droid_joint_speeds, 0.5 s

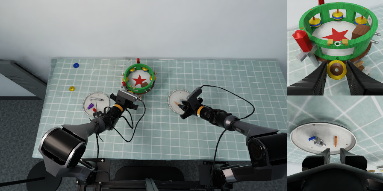R joints 10 99 -32 -61 -24 34, 328 -151 45, 50 47 -73, -69 72 -1, 20. L joints -28 98 -29 -3 -35 1, 363 127 90, 79 -33 -51, -41 -91 -4, 31. Camera 36 50 851, 39 1 -92, 2 -100 0

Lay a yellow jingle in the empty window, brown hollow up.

[0.00, 0.00, 0.00, 0.00, 0.00, 0.00, 0.79, 0.04, 0.05, -0.14, 0.20, 0.09, -0.20, 0.79]
